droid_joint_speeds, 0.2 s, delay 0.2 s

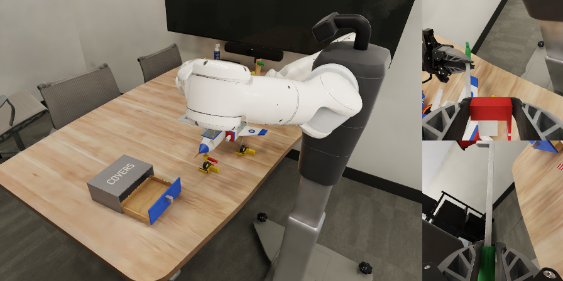R joints -51 -9 19 -110 76 30 63, 220 -122 189, -25 93 -29, 60 -9 -80, 14. L joints -33 -35 39 -115 -39 -32 -54, 273 40 274, -34 -64 -69, -45 76 -47, 38. Camera -65 823 744, 42 -71 -56, -86 -51 0

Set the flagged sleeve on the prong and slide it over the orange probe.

[0.00, 0.00, 0.00, 0.00, 0.00, 0.00, 0.00, 1.00, 0.12, -0.06, -0.01, 0.06, -0.18, -0.13, 0.03, 1.00]
